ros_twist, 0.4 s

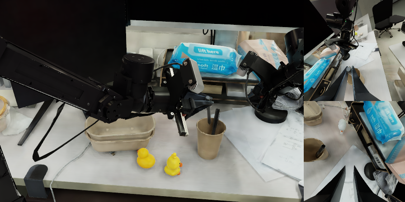R 387 -215 147, 50 43 -75, 82 -50 27, 16. L 261 -79 211, 31 -93 -21, -89 -20 -41, 10. Camera -342 14 610, 83 4 -55, 5 -100 0

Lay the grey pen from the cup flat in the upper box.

right_twist: {linear: {x: 0.000, y: 0.000, z: 0.000}, angular: {x: 0.00, y: 0.00, z: 0.00}}
right_gripper: {position: 0.014}
left_twist: {linear: {x: 0.029, y: 0.038, z: 0.041}, angular: {x: 0.30, y: 0.01, z: 0.17}}
left_gripper: {position: 0.000}
